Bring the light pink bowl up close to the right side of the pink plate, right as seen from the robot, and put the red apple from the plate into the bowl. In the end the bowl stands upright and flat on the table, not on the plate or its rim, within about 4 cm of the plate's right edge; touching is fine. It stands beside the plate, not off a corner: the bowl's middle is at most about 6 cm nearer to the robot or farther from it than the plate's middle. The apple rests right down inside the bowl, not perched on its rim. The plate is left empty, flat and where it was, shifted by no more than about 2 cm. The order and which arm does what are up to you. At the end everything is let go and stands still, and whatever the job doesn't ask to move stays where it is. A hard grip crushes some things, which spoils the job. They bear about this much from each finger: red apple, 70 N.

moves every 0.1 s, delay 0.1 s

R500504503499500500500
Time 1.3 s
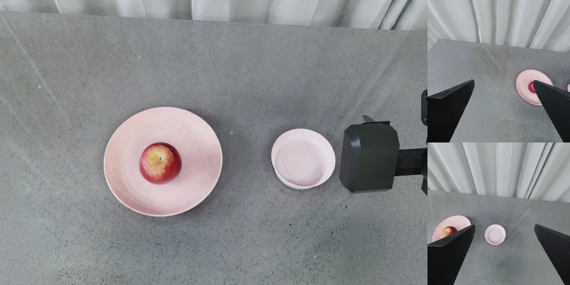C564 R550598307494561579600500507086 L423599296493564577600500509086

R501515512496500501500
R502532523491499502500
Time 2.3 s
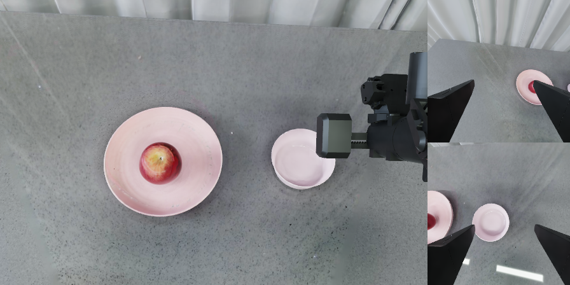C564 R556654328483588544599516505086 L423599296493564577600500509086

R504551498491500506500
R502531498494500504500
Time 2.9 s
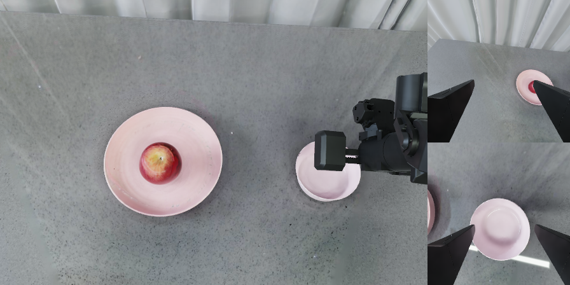C564 R557672327477591533597524503086 L423599296493564577600500509086

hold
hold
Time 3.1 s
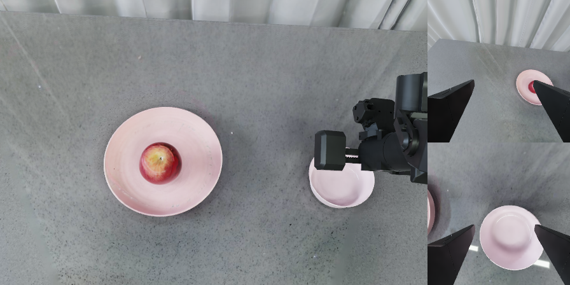C564 R557672327477591533597523503086 L423599296493564577600500509086

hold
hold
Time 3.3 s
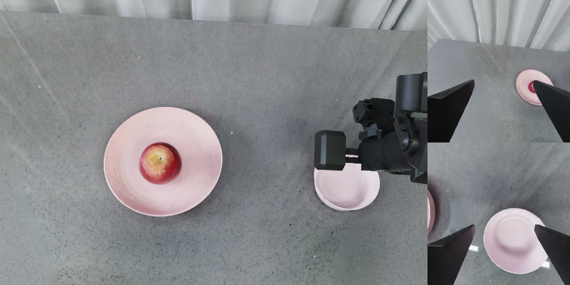C564 R557672327477591533597523503086 L423599296493564577600500509086

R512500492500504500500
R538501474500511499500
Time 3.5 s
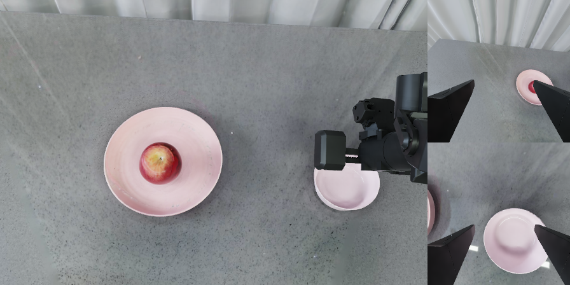C564 R558672327477591533597524502086 L423599296493564577600500509086

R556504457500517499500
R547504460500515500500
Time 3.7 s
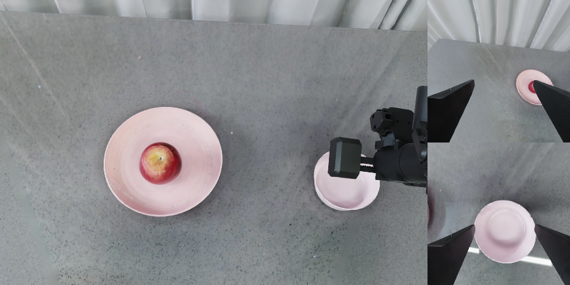C564 R567673321480592535597523493086 L423599296493564577600500509086

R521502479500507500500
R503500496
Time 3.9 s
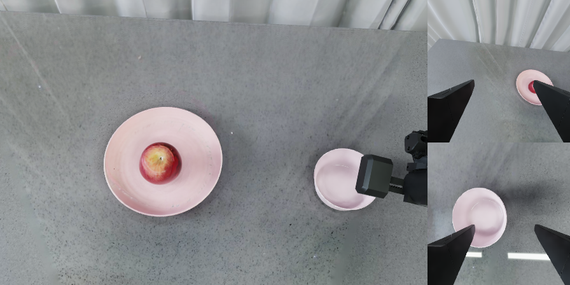C564 R575673314484592537596523484086 L423599296493564577600500509086

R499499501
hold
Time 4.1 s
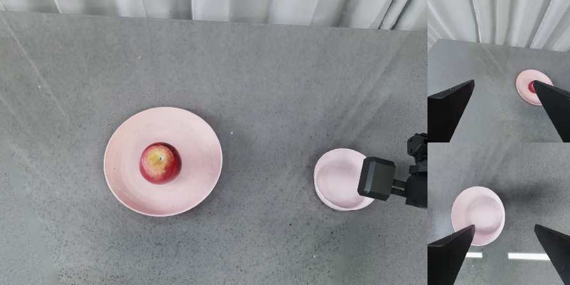C564 R575673313484592537596523484086 L423599296493564577600500509086

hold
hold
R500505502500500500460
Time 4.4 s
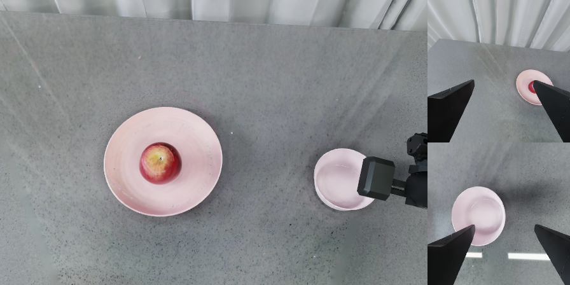C564 R575673313484592537596523484086 L423599296493564577600500509086

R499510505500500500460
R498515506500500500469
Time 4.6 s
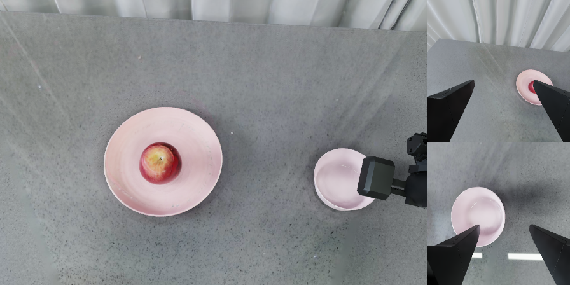C564 R575674314484591537596523484060 L423599296493564577600500509086

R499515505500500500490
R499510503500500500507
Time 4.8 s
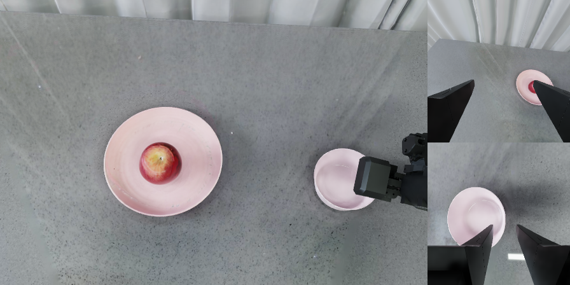C564 R575677315484591537596523485037 L423599296493564577600500509086

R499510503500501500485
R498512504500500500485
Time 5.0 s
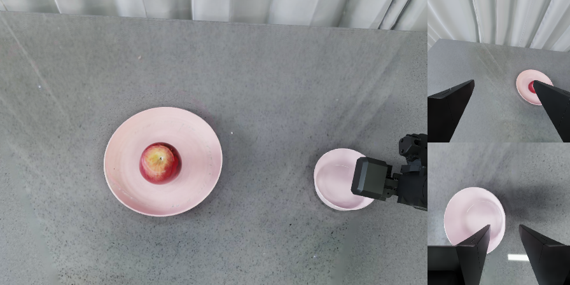C564 R575679316484591538596523485035 L423599296493564577600500509086

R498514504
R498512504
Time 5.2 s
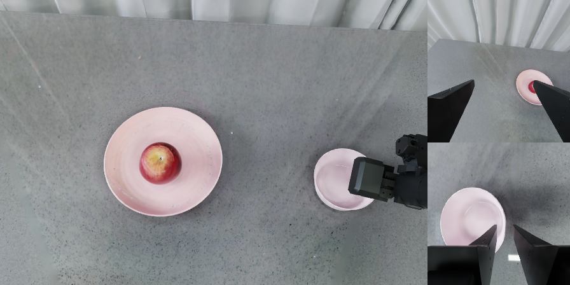C564 R574681317484591538596523484024 L423599296493564577600500509086

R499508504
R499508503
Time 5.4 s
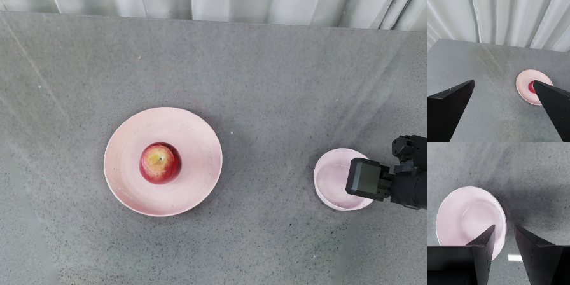C564 R574683318484591538596523485026 L423599296493564577600500509086

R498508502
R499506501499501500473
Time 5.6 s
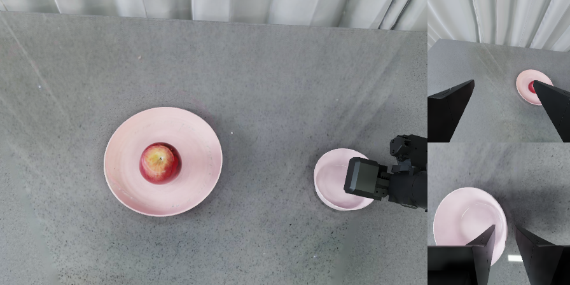C564 R574685318484591538596523485026 L423599296493564577600500509086

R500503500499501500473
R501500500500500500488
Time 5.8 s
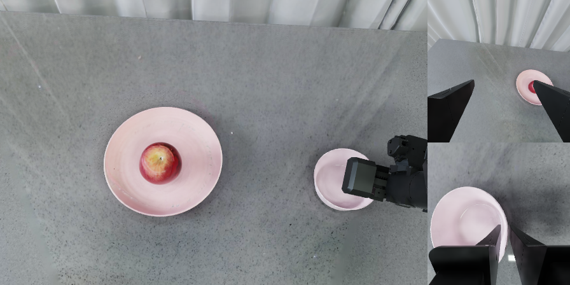C564 R573685319484591537596523484007 L423599296493564577600500509086

R500501500
hold
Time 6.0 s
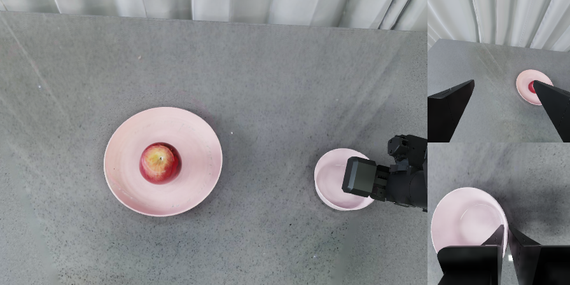C564 R573685319484591537596523484003 L423599296493564577600500509086

hold
R500495499
R500489499
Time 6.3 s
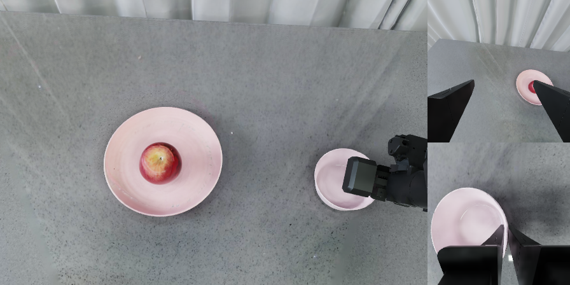C564 R573685319484591537596523484003 L423599296493564577600500509086

R500484500
R501484501
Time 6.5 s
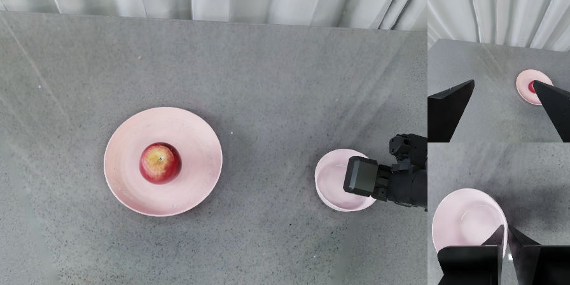C564 R573683318484592537596523484003 L423599296493564577600500509086

R500484501
R500488501
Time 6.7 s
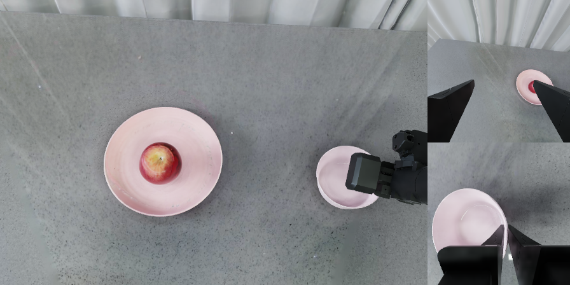C564 R573680318484592537596523484003 L423599296493564577600500509086

R499494501
hold
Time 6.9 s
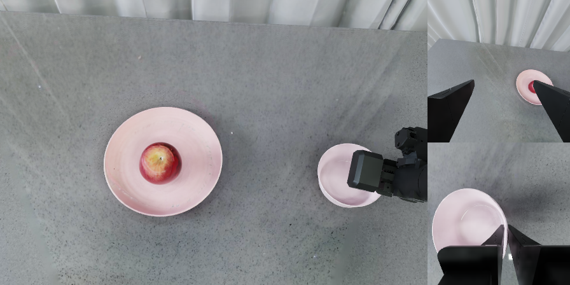C564 R573678318484592537596523484003 L423599296493564577600500509086

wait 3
R494499506500498500497
R475499522500493500497
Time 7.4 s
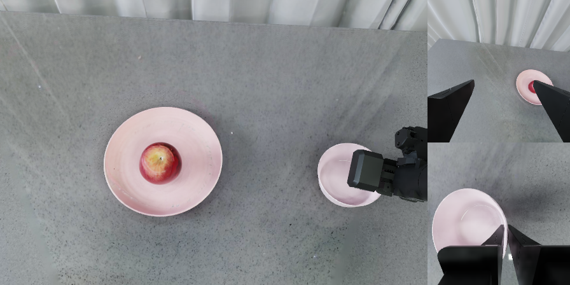C564 R573678319484592537596523484003 L423599296493564577600500509086

R450501539500486500497
R429503546500481500497
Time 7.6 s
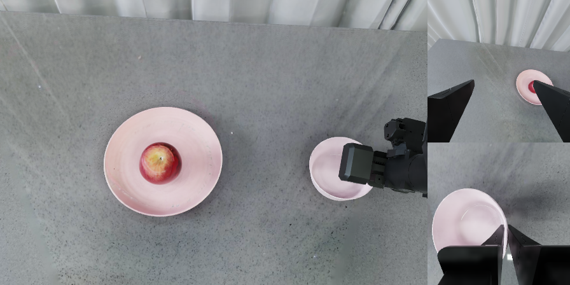C564 R567678324482592536597523491003 L423599296493564577600500509086

R419504542500480500497
R424506530500482500497
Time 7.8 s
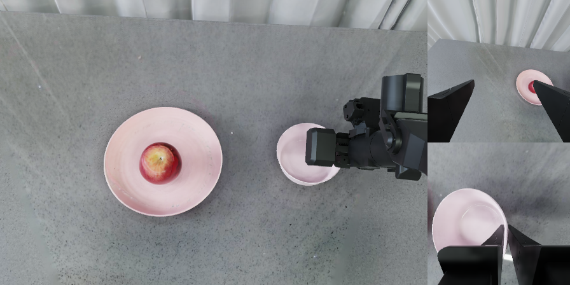C564 R551679333477591533597523504003 L423599296493564577600500509086

R449505517500488500497
R480503506500496500497
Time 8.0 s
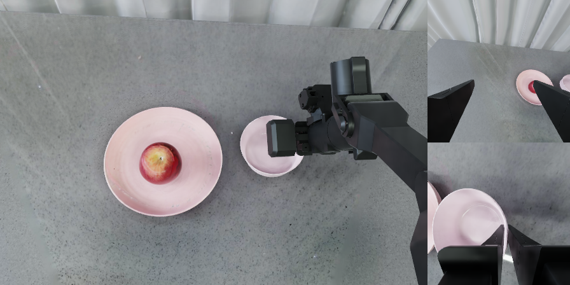C564 R537680338473591530596523516003 L423599296493564577600500509086

R496501502
R500502499
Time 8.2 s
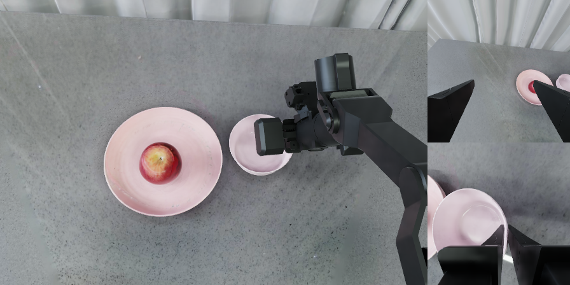C564 R534680339473591530596523518003 L423599296493564577600500509086

hold
hold
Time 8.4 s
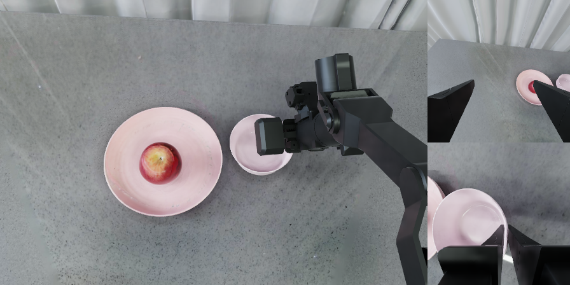C564 R534680339473591530596523517003 L423599296493564577600500509086

hold
R500506500
R500512499
R500516499
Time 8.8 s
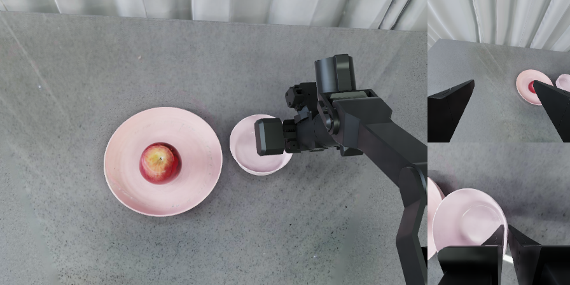C564 R534681339473591530596523517003 L423599296493564577600500509086

R500512500
R500510500
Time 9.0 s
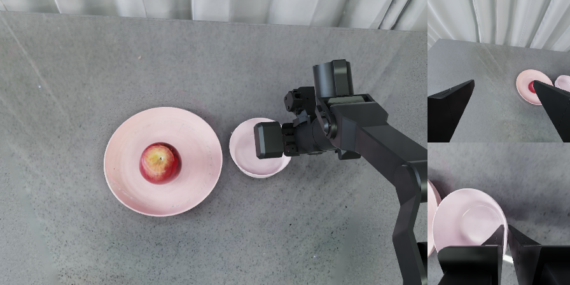C564 R534684339473591530596523517003 L423599296493564577600500509086

R500505499499500500515
R500503499499500500515
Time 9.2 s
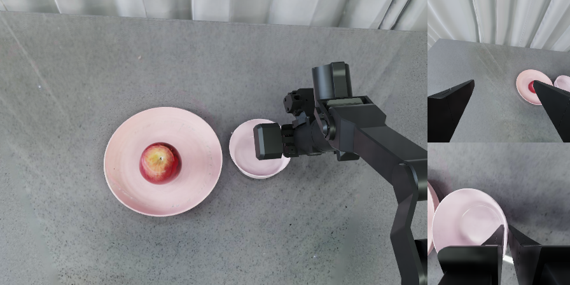C564 R534685339473591530596523517003 L423599296493564577600500509086

R500502499500499500513
hold
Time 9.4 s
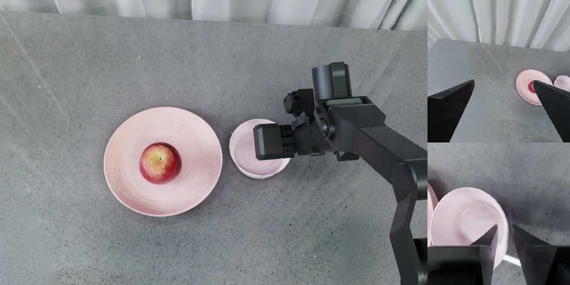C564 R534686339473592530596523517020 L423599296493564577600500509086

hold
hold
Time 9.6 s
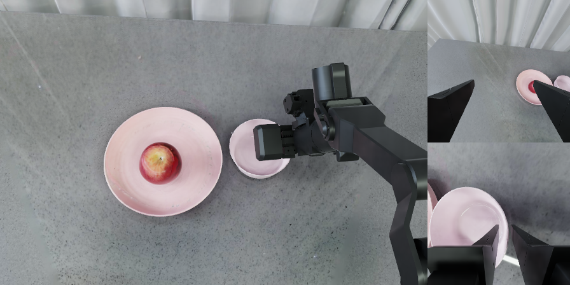C564 R534686339473591530596523518017 L423599296493564577600500509086

hold
hold
R500494499500500500540
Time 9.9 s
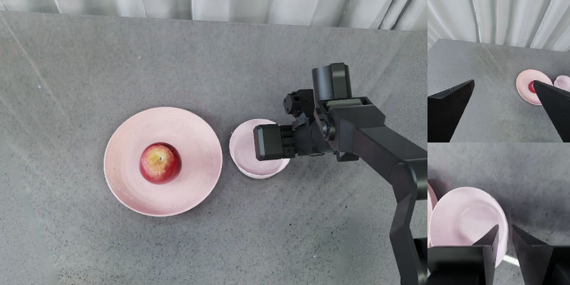C564 R534686339473591530596523518017 L423599296493564577600500509086

R501488499500500500540
R501484499500500500540
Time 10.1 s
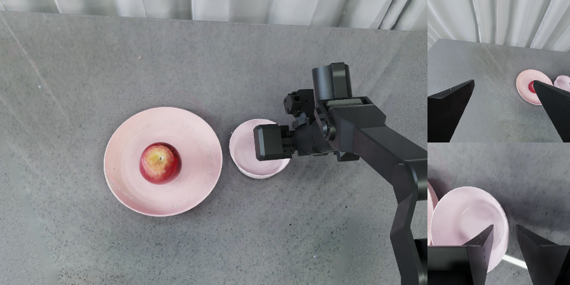C564 R534685339473592530596523518042 L423599296493564577600500509086

R500484500500500500533
R500486500500500501520
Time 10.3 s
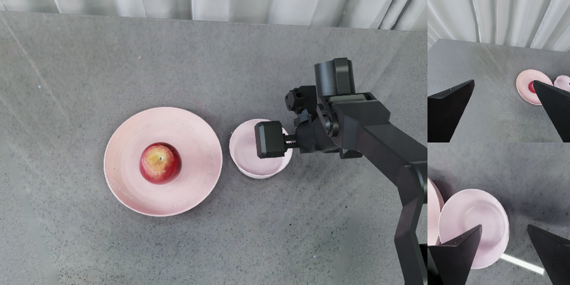C564 R534682339473592529596523517073 L423599296493564577600500509086

R501486500
R501486499
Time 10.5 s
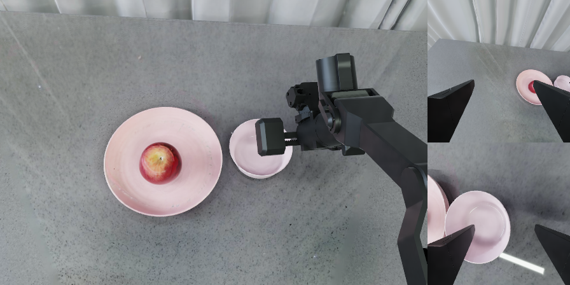C564 R534679339472592529596523517086 L423599296493564577600500509086

R501484500
R500484500
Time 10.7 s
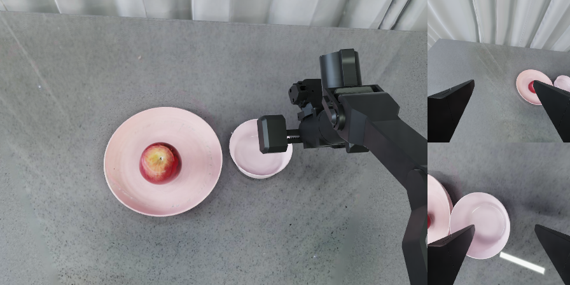C564 R535676339472591529596524517086 L423599296493564577600500509086

R500486500
R500492500
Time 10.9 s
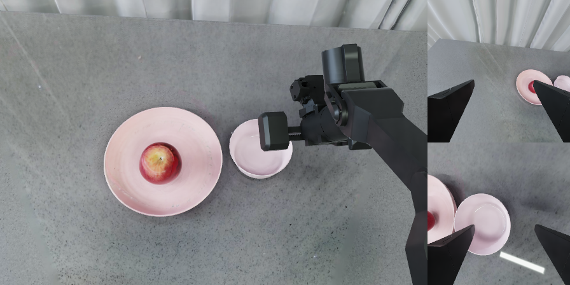C564 R535674338472591529596524517086 L423599296493564577600500509086

R500497500
hold
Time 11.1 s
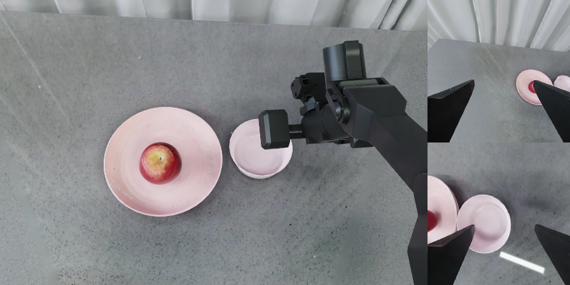C564 R535672338472591529596524517086 L423599296493564577600500509086

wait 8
R493499501501498499500
R471498499502494496500
